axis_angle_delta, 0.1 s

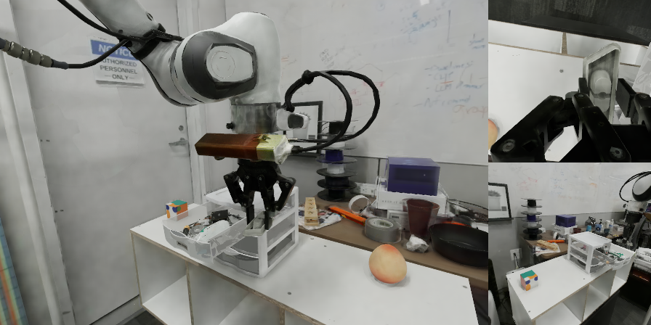R 567 -137 181, 2 2 -100, -19 98 2, 34. Camera 224 -394 381, 75 63 -19, 64 -77 -5

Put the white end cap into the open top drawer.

position: -1.9 3.6 2.0; rotation: -0.27 0.33 -0.90 3.5; gripper: 0.0
